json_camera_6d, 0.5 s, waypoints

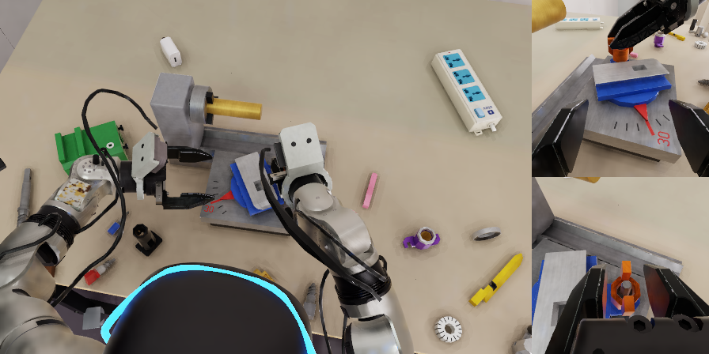R 33 -30 698, -23 -48 85, 96 -24 13, 31. L -94 0 691, 97 0 24, 12 87 -48, 70. Camera 710, 0 -46 -89
{"right": {"position": [0.033, -0.030, 0.698], "rotation": [-0.142, -0.846, -0.513, 0.963, -0.239, 0.128], "gripper": 0.031}, "left": {"position": [-0.094, 0.000, 0.691], "rotation": [0.212, -0.489, -0.846, 0.117, 0.872, -0.475], "gripper": 0.070}}

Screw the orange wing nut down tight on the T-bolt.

{"right": {"position": [0.033, -0.027, 0.701], "rotation": [-0.137, -0.849, -0.510, 0.963, -0.236, 0.134], "gripper": 0.000}, "left": {"position": [-0.094, 0.000, 0.691], "rotation": [0.212, -0.488, -0.846, 0.116, 0.873, -0.474], "gripper": 0.070}}
